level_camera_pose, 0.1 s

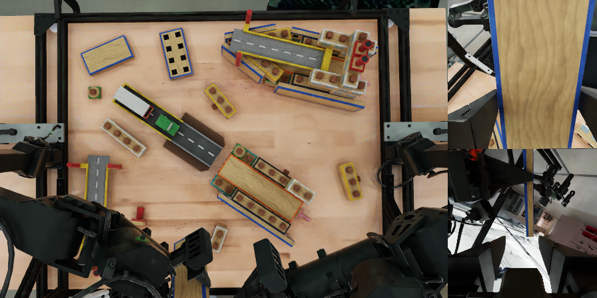R 28 434 -214, -85 24 -46, 52 50 -70, 43. L -60 525 -222, 54 53 -65, -83 22 -51, 63. Camera 851, 0 100 2, 100 0 0
R507608197415524454552550430043 L485631195554553435417522449063

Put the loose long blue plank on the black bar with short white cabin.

R503608189416523451553553434044 L485631195554553435417522449023
